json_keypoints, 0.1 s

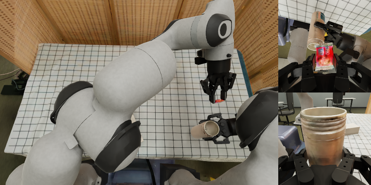R 251 -316 148, -14 94 -30, 99 15 0, 63. L 359 -317 310, -70 -23 -68, 34 -94 -3, 37. Camera 149 -17 863, 36 1 -93, 5 -100 1
{"right": {"points": [268.4, -429.3, 184.8, 210.4, -322.4, 148.2, 292.4, -310.1, 148.3]}, "left": {"points": [442.9, -289.8, 391.5, 368.4, -344.2, 309.5, 349.2, -290.1, 311.2]}}

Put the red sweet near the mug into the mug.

{"right": {"points": [268.4, -429.3, 184.8, 230.1, -319.5, 148.2, 272.5, -313.1, 148.3]}, "left": {"points": [403.7, -284.7, 381.4, 311.6, -323.1, 314.0, 305.6, -304.1, 314.3]}}
